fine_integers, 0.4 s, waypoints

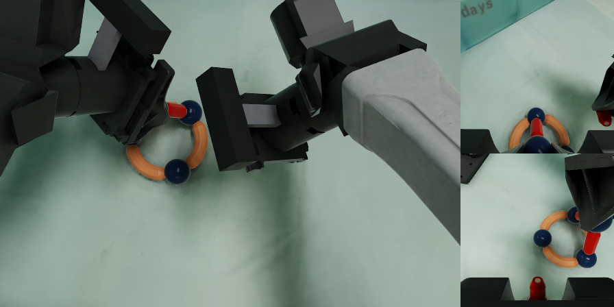R 255 -24 66, -18 61 -77, 94 34 5, 14. L 291 100 90, 42 -54 -73, -69 -71 13, 30. Camera 85 -15 649, 28 3 -96, 9 -100 0
25466,-2444,6648,-14476,-20997,-5733,1409,29108,9998,9046,24414,-9170,8791,3039

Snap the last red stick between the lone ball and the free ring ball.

25692,589,8648,-14999,-17249,-8431,0,29034,9970,8939,24407,-9196,8813,0
